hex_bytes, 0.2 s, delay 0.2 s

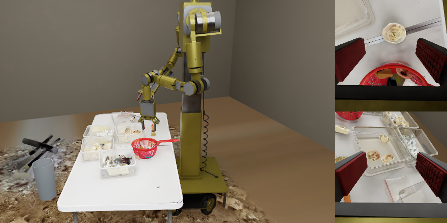R -185 674 2058, -43 55 -71, -90 -34 28, 67. L -118 757 1741, 3 99 17, 97 1 -23, 68. Base. Camera 884, 0 34 94, 100 0 0

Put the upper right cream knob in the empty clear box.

8008008008008008002AA7E28038DC7FB8007E12A4800800800
